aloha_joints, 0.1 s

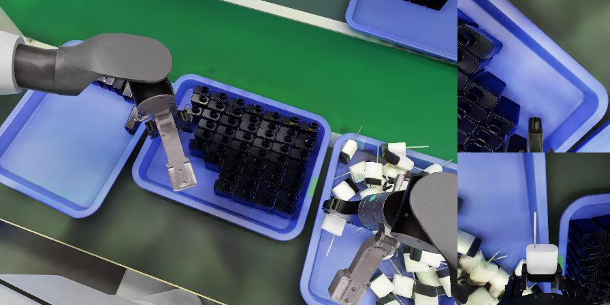R joints 70 79 -82 -117 -25 -43 63, 338 -282 104, 13 14 -98, 9 98 15, 37. L joints -92 30 108 -99 3 19 -74, 404 104 80, 10 8 -99, -63 78 0, 33. Camera 156 -113 763, 33 11 -94, 32 -95 0
[-1.598, 0.528, 1.887, -1.719, 0.050, 0.335, -1.283, 0.47, 1.226, 1.384, -1.433, -2.046, -0.444, -0.755, 1.098, 0.53]

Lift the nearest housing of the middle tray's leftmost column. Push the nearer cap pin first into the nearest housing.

[-1.631, 0.504, 1.957, -1.706, 0.020, 0.335, -1.232, 0.48, 1.226, 1.384, -1.433, -2.046, -0.444, -0.755, 1.098, 0.00]
